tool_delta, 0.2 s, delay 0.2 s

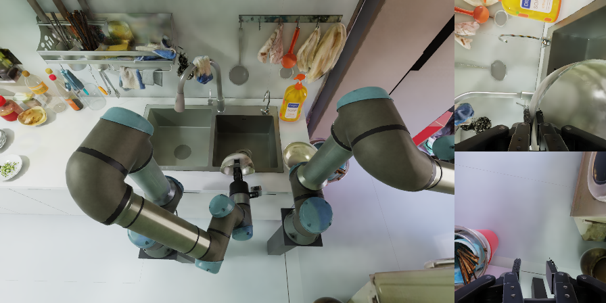R 795 878 363, 0 100 0, 15 0 -99, 33. L 28 881 446, -2 22 97, 11 97 -22, 8. Camera 1229, -1 87 50, 100 2 0

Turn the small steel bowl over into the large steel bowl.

R500500500500500500499 L504503512481471452493
